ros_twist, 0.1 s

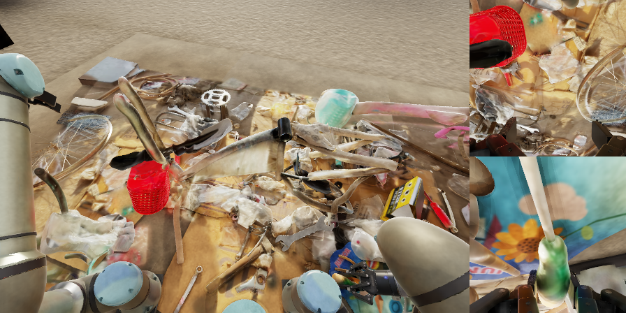R 65 -452 45, 12 78 -62, -96 25 12, 38. L 378 529 564, 46 0 -89, -1 100 0, 88. Camera -121 -48 960, 65 2 -76, 4 -100 1

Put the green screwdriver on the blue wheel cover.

right_twist: {linear: {x: 0.000, y: 0.000, z: 0.000}, angular: {x: 0.00, y: 0.00, z: 0.00}}
right_gripper: {position: 0.006}
left_twist: {linear: {x: 0.000, y: 0.000, z: 0.000}, angular: {x: 0.00, y: 0.00, z: 0.00}}
left_gripper: {position: 0.088}
